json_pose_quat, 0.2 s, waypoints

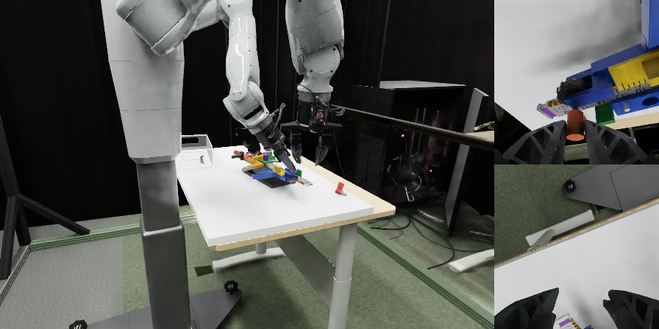R 348 -203 172, 2 9 -100, -93 36 1, 41. L 385 -57 101, 57 -16 -80, 32 95 3, 12. Camera -75 -883 422, 33 89 -32, 94 -35 0
{"right": {"position": [0.348, -0.203, 0.172], "rotation": [0.034, -0.563, 0.825, 0.029], "gripper": 0.041}, "left": {"position": [0.385, -0.057, 0.101], "rotation": [0.310, 0.156, 0.937, -0.036], "gripper": 0.012}}

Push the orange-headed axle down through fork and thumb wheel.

{"right": {"rotation": [0.034, -0.562, 0.826, 0.029], "gripper": 0.039}, "left": {"position": [0.384, -0.056, 0.095], "rotation": [0.309, 0.153, 0.938, -0.036], "gripper": 0.000}}
